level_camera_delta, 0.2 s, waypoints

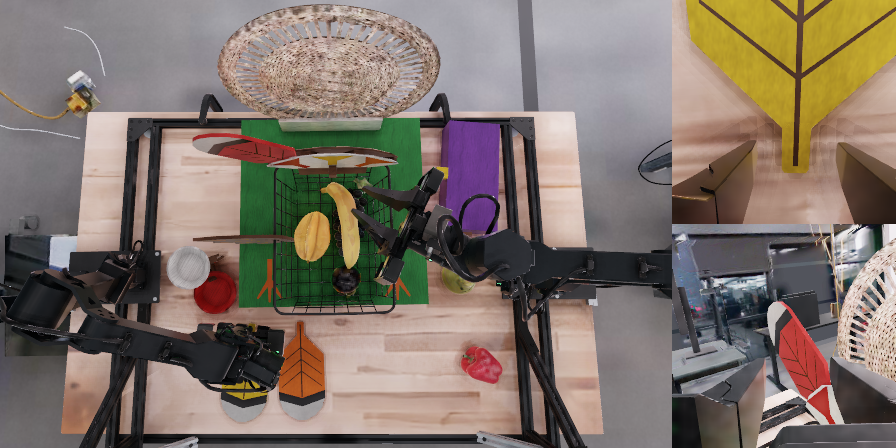R 44 546 105, -88 -11 46, 45 13 89, 31. L -191 894 -129, 0 100 0, -100 0 9, 40. Camera 920, 1 99 13, 100 -1 0

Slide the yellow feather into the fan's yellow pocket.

R500500500500500500501 L500506500500500500501
